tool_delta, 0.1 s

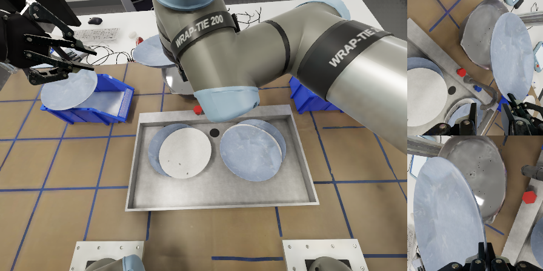R -85 323 367, -21 82 53, 28 57 -78, 5. L -259 231 288, 50 75 44, 49 -66 56, 30. Camera 687, -5 91 41, 100 6 0

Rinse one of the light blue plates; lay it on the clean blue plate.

R501500502499500500495 L500500500500500500501
